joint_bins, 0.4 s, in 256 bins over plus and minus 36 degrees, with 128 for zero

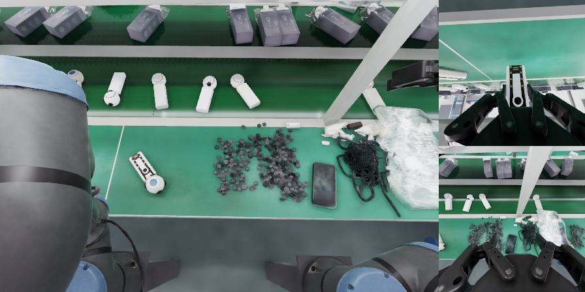R joints -71 -55 -112 -77 81 16, 377 -363 416, 47 -1 -88, 0 -100 1, 88. L joints 19 -68 -157 -69 39 -59, 276 552 96, 82 1 -57, 0 100 3, 51. Camera 77 0 752, 44 2 -90, 2 -100 -1

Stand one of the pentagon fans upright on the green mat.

128 128 128 128 128 128 255 128 124 126 135 128 128 28
